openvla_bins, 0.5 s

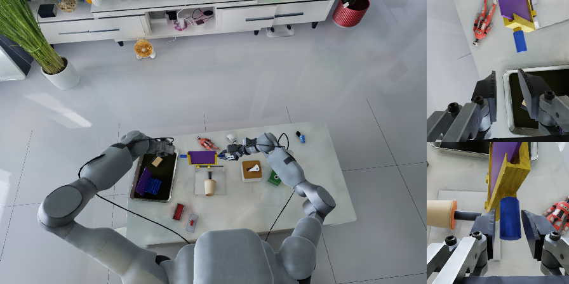R 45 80 1336, -71 25 66, -1 -94 34, 29. L -217 34 1218, 28 9 96, -14 99 -5, 22. Camera 1474, -1 -42 -91

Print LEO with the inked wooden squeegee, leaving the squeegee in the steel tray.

129 127 127 128 128 128 42 128 128 128 128 128 128 56
